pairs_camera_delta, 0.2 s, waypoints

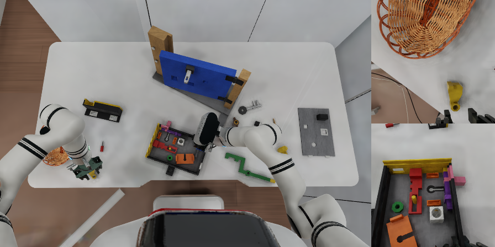R 39 53 863, -48 7 87, 33 -91 25, 8. L -322 171 799, -12 55 83, 77 -48 42, 31. Camera 872, 1 -25 -97

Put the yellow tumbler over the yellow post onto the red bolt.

R: rotation rx=+0.1 ry=+0.0 rz=+0.1 grip=-8 | L: position x=-3 y=+9 z=+16 rotation rx=+0.0 ry=-0.1 rz=-0.2 grip=-1
